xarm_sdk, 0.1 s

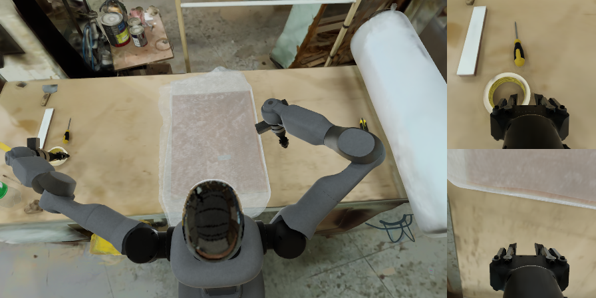R 461 -342 152, 6 -34 -94, 98 17 0, 40. L 537 784 15, 50 0 -87, 1 -100 0, 39. Camera -144 -11 1209, 49 -3 -87, -6 -100 0
right.set_servo_cartesian([460.8, -342.3, 151.7, 179.8, 20.3, 100.0])
right.set_gripper_position(338)
left.set_servo_cartesian([537.5, 784.0, 15.4, 179.9, -30.1, 0.5])
left.set_gripper_position(327)

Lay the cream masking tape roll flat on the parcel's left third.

right.set_servo_cartesian([460.8, -342.0, 151.8, 179.7, 20.3, 100.1])
right.set_gripper_position(331)
left.set_servo_cartesian([539.7, 782.5, 15.9, 179.9, -30.1, 0.0])
left.set_gripper_position(0)
